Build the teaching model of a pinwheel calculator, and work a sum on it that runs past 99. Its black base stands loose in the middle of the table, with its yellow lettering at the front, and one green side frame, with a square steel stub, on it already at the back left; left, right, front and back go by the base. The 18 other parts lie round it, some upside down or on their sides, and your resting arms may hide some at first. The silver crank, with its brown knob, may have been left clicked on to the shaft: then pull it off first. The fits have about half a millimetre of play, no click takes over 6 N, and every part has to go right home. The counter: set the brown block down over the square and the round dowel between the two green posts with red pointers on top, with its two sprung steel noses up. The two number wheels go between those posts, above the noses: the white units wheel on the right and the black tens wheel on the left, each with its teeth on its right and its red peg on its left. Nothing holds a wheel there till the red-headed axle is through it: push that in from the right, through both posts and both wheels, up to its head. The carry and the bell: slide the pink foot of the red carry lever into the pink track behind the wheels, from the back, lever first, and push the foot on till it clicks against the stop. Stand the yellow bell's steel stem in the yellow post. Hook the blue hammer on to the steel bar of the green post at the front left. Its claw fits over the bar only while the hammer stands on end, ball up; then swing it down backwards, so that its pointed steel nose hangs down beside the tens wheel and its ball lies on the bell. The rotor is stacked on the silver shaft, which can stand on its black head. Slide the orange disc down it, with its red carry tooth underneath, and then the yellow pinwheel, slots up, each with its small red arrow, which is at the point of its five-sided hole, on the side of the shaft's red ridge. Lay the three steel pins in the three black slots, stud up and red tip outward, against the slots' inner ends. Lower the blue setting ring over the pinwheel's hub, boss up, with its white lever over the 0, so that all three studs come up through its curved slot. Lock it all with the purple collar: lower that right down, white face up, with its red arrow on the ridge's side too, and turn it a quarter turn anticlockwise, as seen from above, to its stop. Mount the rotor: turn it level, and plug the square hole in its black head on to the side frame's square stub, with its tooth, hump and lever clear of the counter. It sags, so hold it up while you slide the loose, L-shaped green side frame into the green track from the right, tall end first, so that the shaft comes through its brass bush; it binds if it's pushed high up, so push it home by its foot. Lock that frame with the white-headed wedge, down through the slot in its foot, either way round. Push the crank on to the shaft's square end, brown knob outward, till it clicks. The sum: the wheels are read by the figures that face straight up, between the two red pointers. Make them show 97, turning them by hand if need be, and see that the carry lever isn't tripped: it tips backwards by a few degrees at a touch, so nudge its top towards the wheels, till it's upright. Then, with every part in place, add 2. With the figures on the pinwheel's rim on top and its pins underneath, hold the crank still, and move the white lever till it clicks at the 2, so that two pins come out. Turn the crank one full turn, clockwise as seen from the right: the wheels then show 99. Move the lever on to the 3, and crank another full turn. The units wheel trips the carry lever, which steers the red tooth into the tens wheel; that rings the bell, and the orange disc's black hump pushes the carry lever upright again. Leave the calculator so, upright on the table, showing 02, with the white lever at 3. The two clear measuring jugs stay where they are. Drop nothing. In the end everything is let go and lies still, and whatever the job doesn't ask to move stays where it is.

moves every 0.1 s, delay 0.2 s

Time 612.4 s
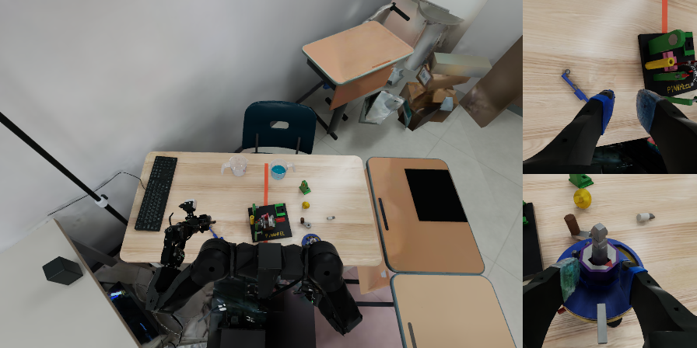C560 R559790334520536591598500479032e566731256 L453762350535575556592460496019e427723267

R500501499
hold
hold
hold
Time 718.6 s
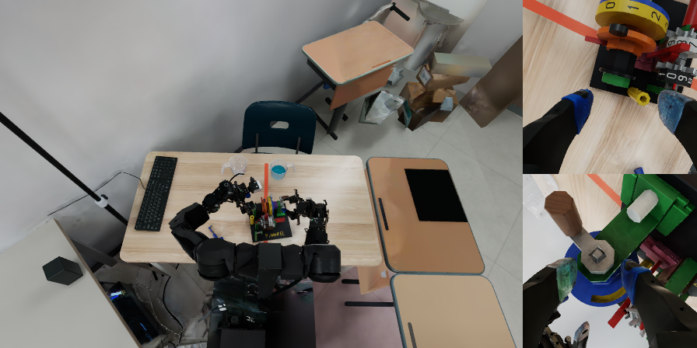C560 R524795378427555539509566425036e549747308 L495775367548586516541495409054e432724323

L480494492498482494500
L480495491498482494500
L480495491498483495500
L480495491498483495500
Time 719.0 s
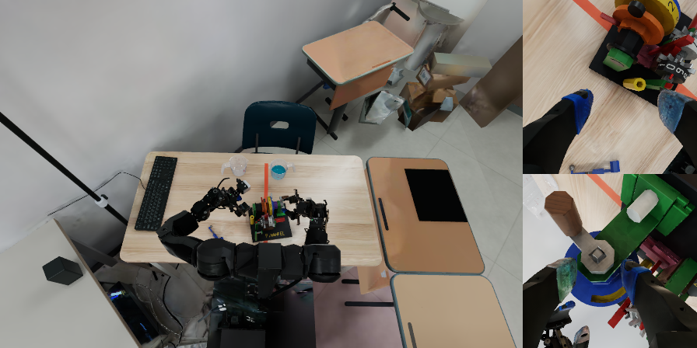C560 R524795378427555539509566425036e549747308 L488772365550583526562487423054e424721315

L480494491498483495500
L480495490498482495500
L481495491498482495500
L480495490497483495500e492488478
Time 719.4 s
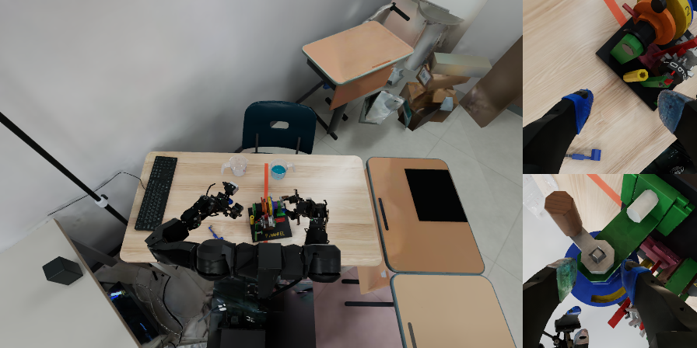C560 R524795378427555539509566425036e549747308 L481769363548579537578479441054e418717306

L480495491498483495500e493486479
L480495491498482495500
L480496489497483495500
L480495491498483496500
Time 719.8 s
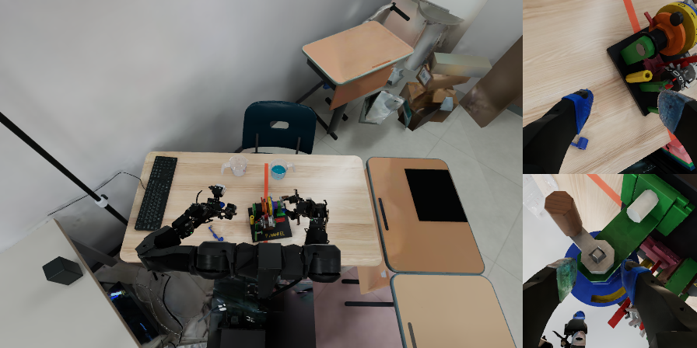C560 R524795378427555539509566425036e549747308 L475766363545576546588471461054e415712299

L475496485497481494500
L471497480496481494500e510514452
L473499482496485496500
L474500482498490498500
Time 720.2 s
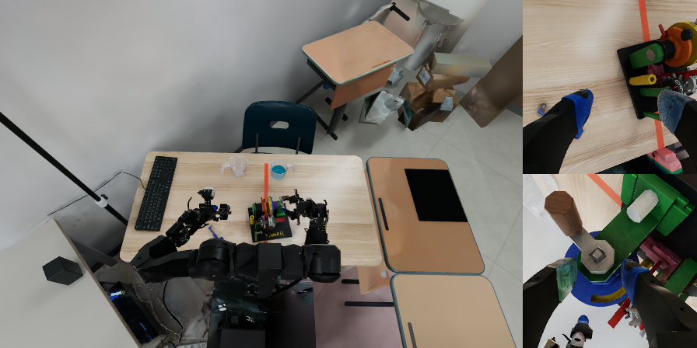C560 R524795378427555539509566425036e549747308 L468763361539575554592465481054e415711290

L480502483499496500500e514513469
L486502485e516518474
L489500490
L491499493
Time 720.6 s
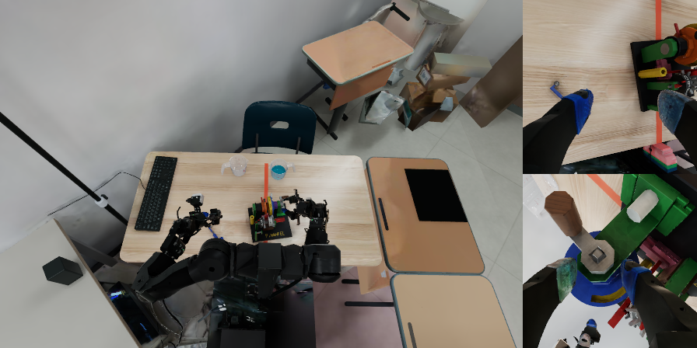C560 R524795378427555539509566425036e549747308 L458762355535575556592461495054e419714275

L492500494
L492501494e513516490
L492501494e516519490
L494498498501498499500
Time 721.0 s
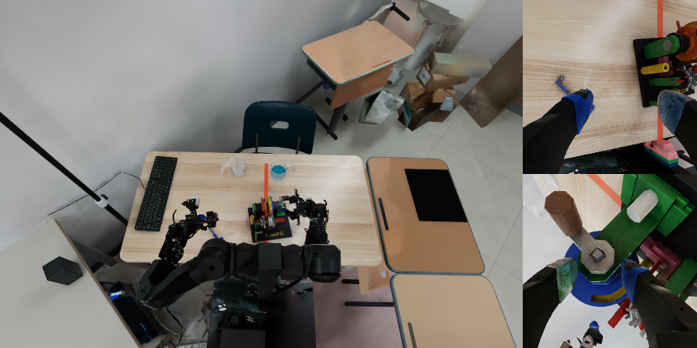C560 R524795378427555539509566425036e549747308 L455762352535575556592461495054e422717270

L492499498
L494501497
L496502498e506507497
L498502499e505507499
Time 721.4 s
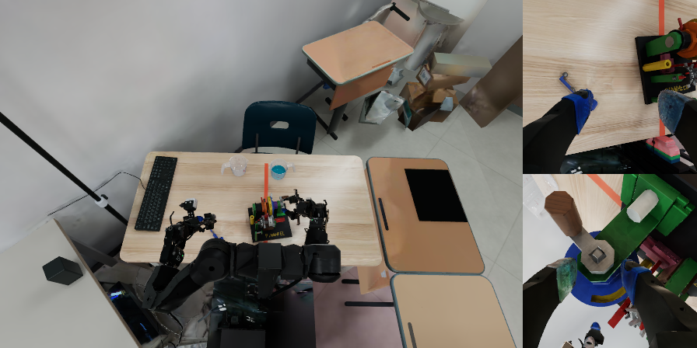C560 R524795378427555539509566425036e549747308 L454761351535574557592460495054e426721267

L498500502
L498500500
hold
hold
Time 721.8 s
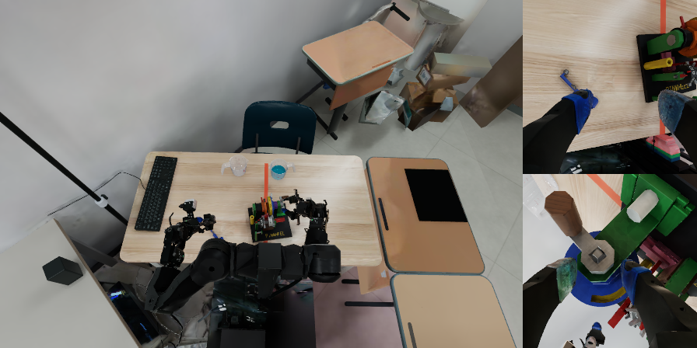C560 R524795378427555539509566425036e549747308 L453762350535575556591460496054e427723267

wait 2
R509494496
R517487492
R520474492500501499500
R519463493
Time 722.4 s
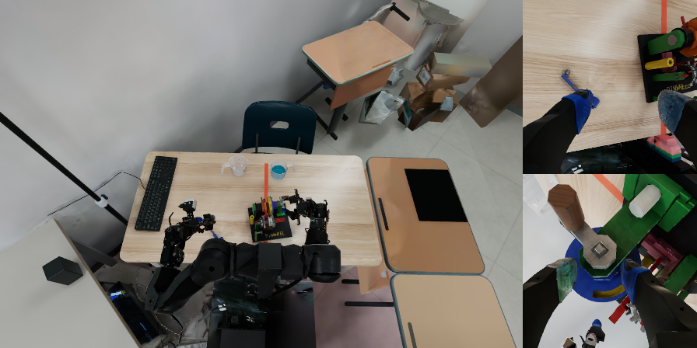C560 R524794378426555539510566425036e549747307 L453762350535575556592460496054e427723266

R511474498
R506492500
R501501498
R501501498
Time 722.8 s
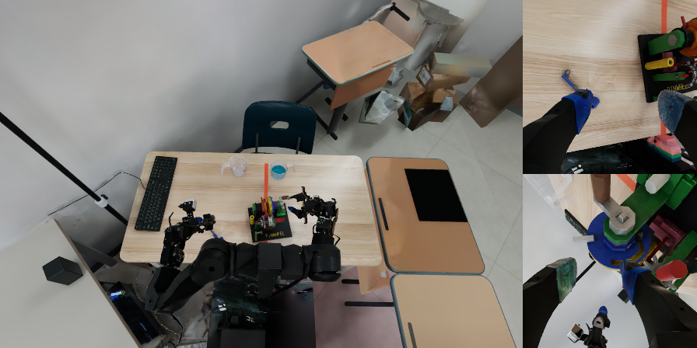C560 R531782375427555540510567426036e553747303 L453762350535575557592460496054e427723266

R501501499
hold
hold
R501491499499501500493
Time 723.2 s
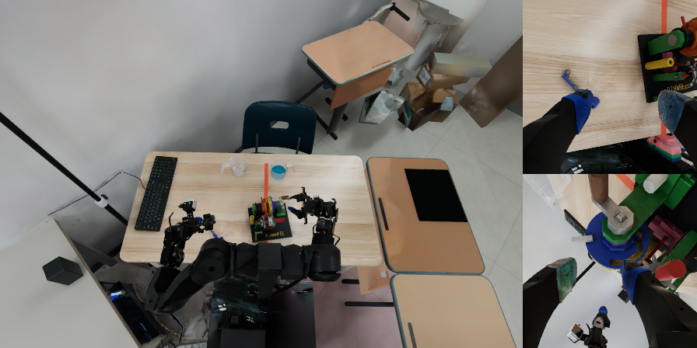C560 R531783375427555540509566426036e553747302 L453762350535575556592460496054e427723266

R502482499499501500493
R502485501501500499495
R502495501
hold
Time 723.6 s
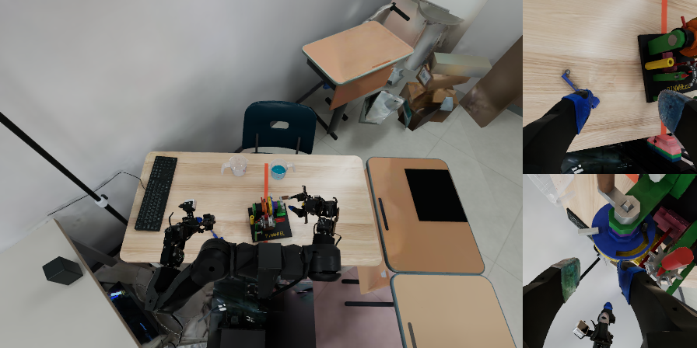C560 R531779375427555540508565425030e554747302 L453762350535575557592460496054e427723266

hold
R501502500500499498500e501500501
R505505501502497492500e504499502
R510507503505494484500e507498503
R516508507509491476500e511497504
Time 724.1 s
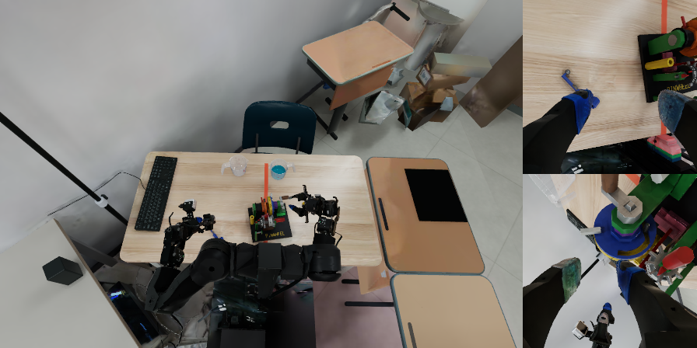C560 R531779375428557539511565425029e554747302 L453762350535575556592460496054e427723266

R522508512513488470500e514495506
R528507514515484465500e517494506
R533502517517481461500e519492507
R535495521519478458500e520491507
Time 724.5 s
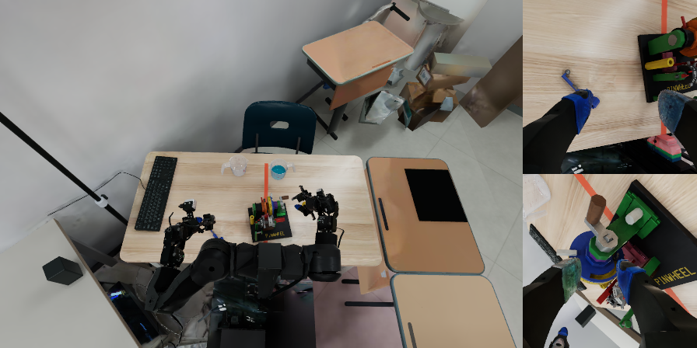C560 R539783377447576538545563437029e559746303 L453762350535575556592460496054e427723266

R534488524520475456500e522489506
R530481525521472455500e523487506
R524476525521468454500e523486505
R514473523519465455500e523484505
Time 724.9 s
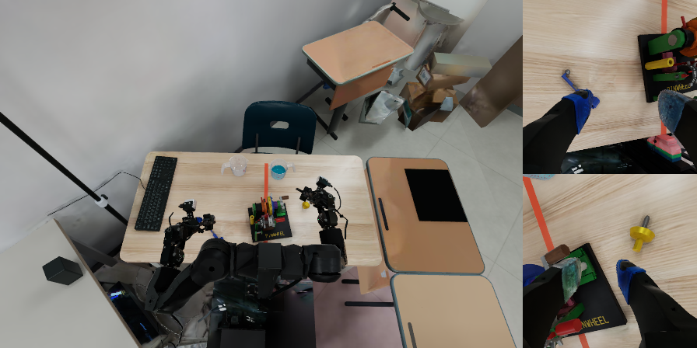C560 R555781385485586548591531473029e568742305 L453762350535575556592460496054e427723266

R504473519516463456500e523483504
R497476512513461458500e522482503
R490483505510460460500e521481500
R487491497506461462500e520480500
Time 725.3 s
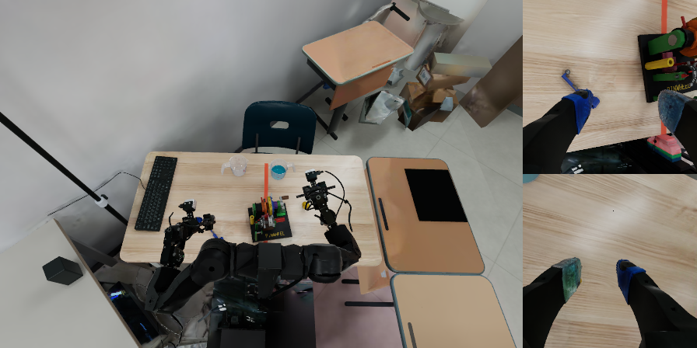C560 R561771393510573568592467523029e577735307 L453762350535575556592460496054e427723266

R485499490502463465500e518480499
R487506484499465468500e516481498
R490511479497468470500e515482498
R494514476495472473500e513483497
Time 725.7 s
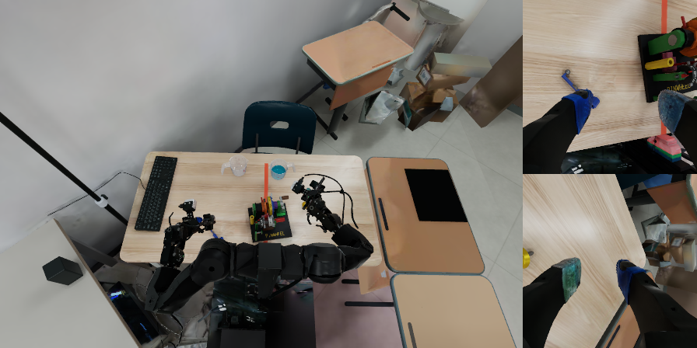C560 R556769391506563577538427557029e585728306 L453762350535575556592460496054e427723266

R497515476494475477500e511485497
R500514478494480481500e509487497
R503512480494485485500e507489497
R502508485495488490500e505492498
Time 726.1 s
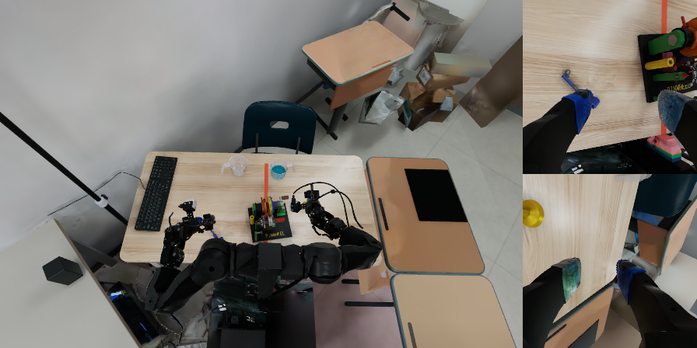C560 R554775382502567574486427567029e590721305 L453762350535575556592460496054e427723266

R501504491497493494500e503495499
R499501497499497498500e501498500
hold
hold
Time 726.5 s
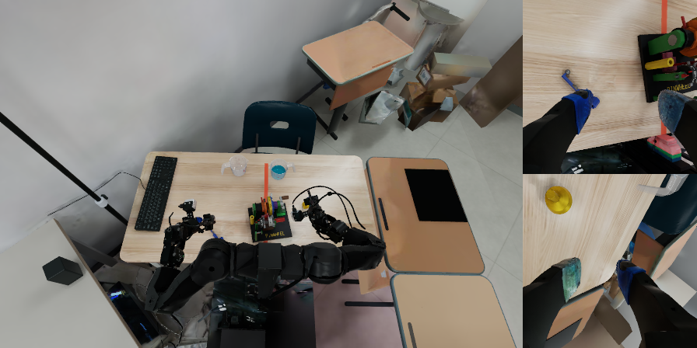C560 R555778376501571570468434568029e592718304 L453762350535575556592460496054e427723266

hold
hold
hold
hold
hold
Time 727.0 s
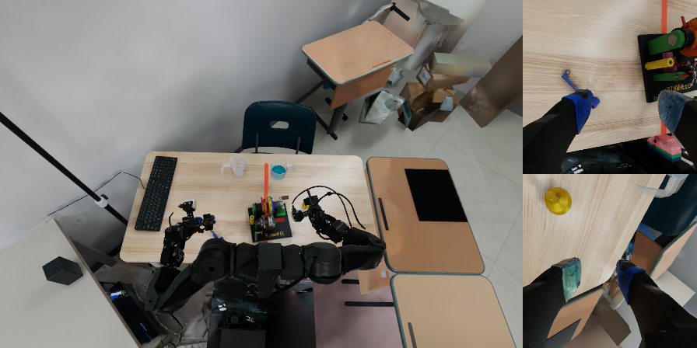C560 R555778376500571570467434568029e592718304 L453762350535575556592460496054e427723266

R500511500
R500523500
R500534499
R499536497
R500532498
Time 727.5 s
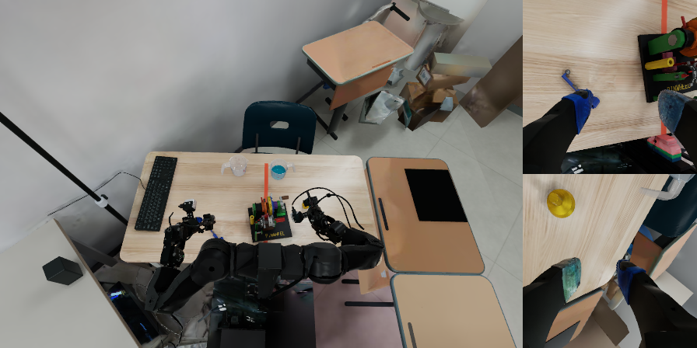C560 R555783377500571571466434567029e590720305 L453762350535575556592460496054e427723266

R500519499e491515495
R500515499e492514494
R499516500
R500516500
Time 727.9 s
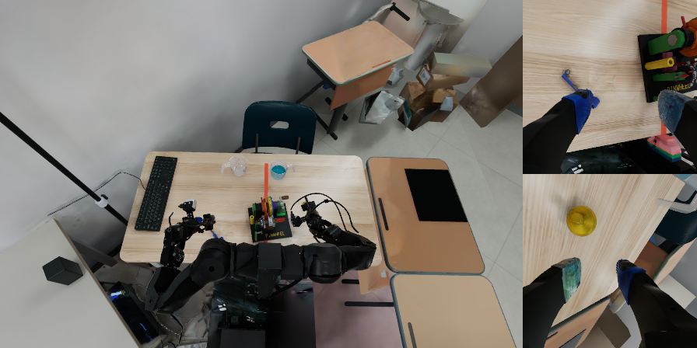C560 R555793376500571570466434567029e587726305 L453762350535575556592460496054e427723266

R499513500
R499512498
R498511498
R498509499
